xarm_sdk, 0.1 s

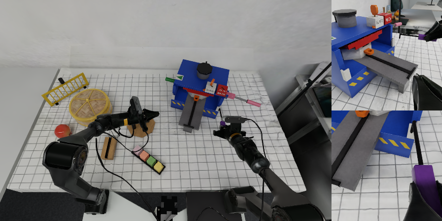R 298 -278 150, 74 3 -67, 1 -100 -3, 22. L 330 48 217, 32 -92 -21, -95 -32 -3, 0. Camera -104 22 910, 55 -2 -84, 0 -100 2
right.set_servo_cartesian([298.4, -278.1, 150.2, -177.0, -47.9, -1.8])
right.set_gripper_position(186)
left.set_servo_cartesian([329.7, 48.3, 217.2, -172.5, -78.0, -78.4])
left.set_gripper_position(0)

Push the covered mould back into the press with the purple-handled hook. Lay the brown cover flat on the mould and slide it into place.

right.set_servo_cartesian([284.3, -314.1, 92.4, -180.2, -43.4, -3.3])
right.set_gripper_position(0)
left.set_servo_cartesian([329.6, 48.1, 217.2, -172.7, -78.0, -78.3])
